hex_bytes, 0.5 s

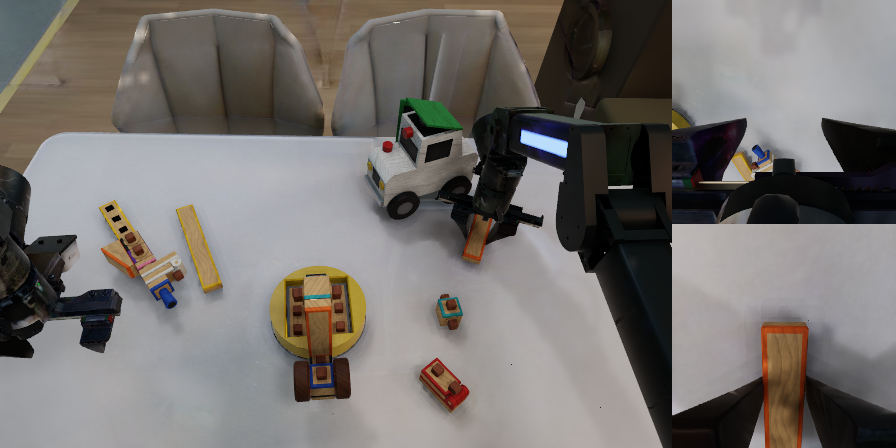R 249 690 548, 0 100 2, -93 -1 37, 31. L -308 525 257, 0 100 1, -100 0 -8, 78. Camera 702, 0 76 64, 100 0 0

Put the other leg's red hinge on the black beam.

7F08127F47F27F57F4FFF80080080080080080012F
